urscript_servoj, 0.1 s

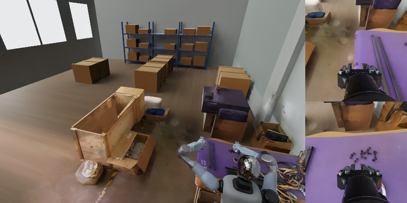R joints -138 -75 88 61 152 -20 45, 768 -108 34, 57 -7 -82, -11 -99 0, 22. L joints -66 -34 102 -98 -139 31 -39, 623 311 115, 57 -1 -82, 1 -100 1, 42. Camera -922 442 1565, 84 27 -47, 31 -95 0
servoj([-2.4146, -1.3162, 1.5276, 1.0573, 2.6602, -0.3465, 0.7918]) # right
rq_move(201) # right
servoj([-1.1465, -0.5874, 1.7801, -1.7128, -2.4261, 0.5345, -0.6733]) # left
rq_move(152) # left

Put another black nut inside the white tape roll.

servoj([-2.4714, -1.3628, 1.5902, 0.9484, 2.6391, -0.3708, 0.8343]) # right
rq_move(151) # left
